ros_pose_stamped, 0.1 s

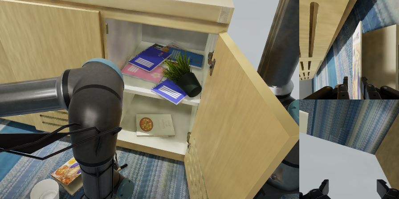R 364 -852 870, 47 -2 -88, 2 100 -1, 88. L 281 187 90, 63 64 -44, -31 -32 -90, 26. Camera -326 -4 1006, 77 -13 -63, -11 -99 6
right_pose: {position: {x: 0.3640, y: -0.8519, z: 0.8698}, orientation: {x: 0.010, y: 0.970, z: -0.009, w: 0.241}}
right_gripper: {position: 0.0876}
left_pose: {position: {x: 0.2810, y: 0.1865, z: 0.0897}, orientation: {x: -0.787, y: 0.320, z: -0.201, w: 0.487}}
left_gripper: {position: 0.0262}

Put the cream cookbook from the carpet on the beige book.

left_pose: {position: {x: 0.2915, y: 0.1975, z: 0.0736}, orientation: {x: -0.781, y: 0.320, z: -0.207, w: 0.494}}
left_gripper: {position: 0.0257}
